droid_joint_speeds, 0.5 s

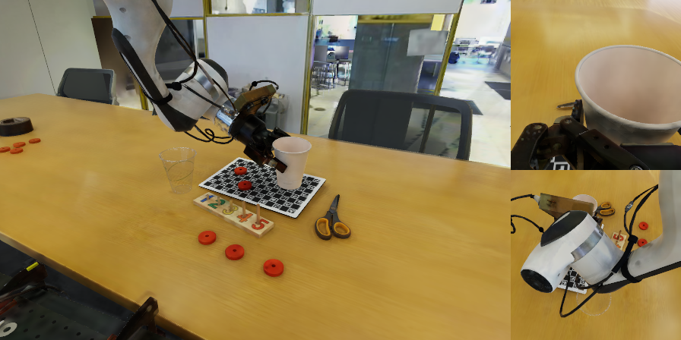R joints 12 50 -12 -89 -57 106 -42, 628 -197 111, -16 -89 -42, -98 18 -2, 82. Camera -3 -359 407, 83 34 -44, 38 -92 0

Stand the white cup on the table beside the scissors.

[0.00, -0.01, 0.00, -0.01, 0.00, 0.02, 0.00, 0.07]
